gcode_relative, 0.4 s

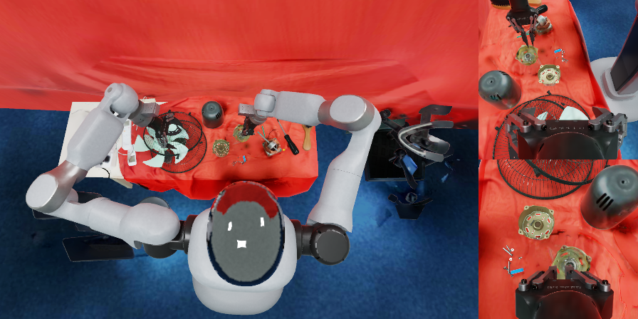R 476 16 70, -2 29 -96, 100 3 -1, 14. L 389 271 208, -4 -47 -88, -100 9 0, 100. Camera -33 10 1287, 30 1 -95, 5 -100 0

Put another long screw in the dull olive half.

T1 G91 G1 X-7.6 Y-2.4 Z-5.8 A0.0 B0.2 C0.1 S14.1
T2 G91 G1 X0.0 Y0.0 Z0.0 A0.0 B0.0 C0.0 S99.5
